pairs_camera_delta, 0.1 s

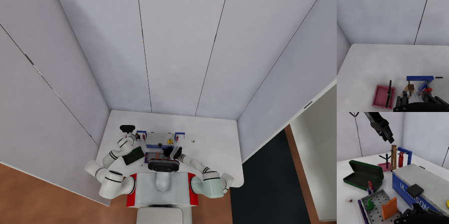R -37 295 1440, -70 -18 69, 59 -69 42, 0. L -249 179 1393, 1 -4 100, 100 5 -1, 35. Camera 1447, 1 -54 -84

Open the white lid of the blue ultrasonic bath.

R: position x=-6 y=+0 z=+2 rotation rx=-0.2 ry=-1.4 rz=+1.3 | L: position x=+0 y=+0 z=+0 grip=-1
